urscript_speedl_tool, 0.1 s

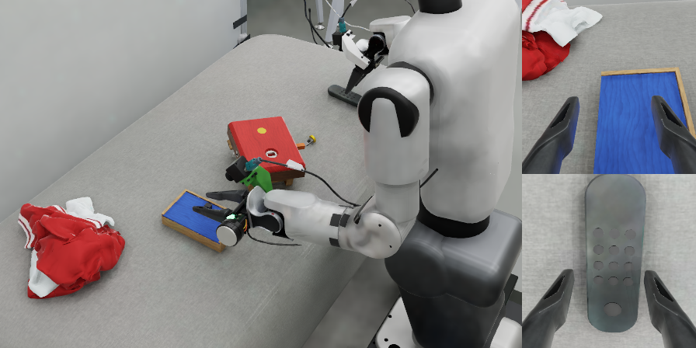R 212 864 1360, -34 92 18, 53 3 85, 40. L -88 816 909, -86 23 45, 47 7 88, 41. Camera 895, 0 64 77, 100 -1 0

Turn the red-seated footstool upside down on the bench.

speedl(in_tool([-0.019, -0.082, -0.014, 0.18, 0.27, -0.24]), a=5) # right
rq_move(67) # right
speedl(in_tool([0.000, 0.000, 0.000, 0.00, 0.00, 0.00]), a=5) # left
rq_move(0) # left
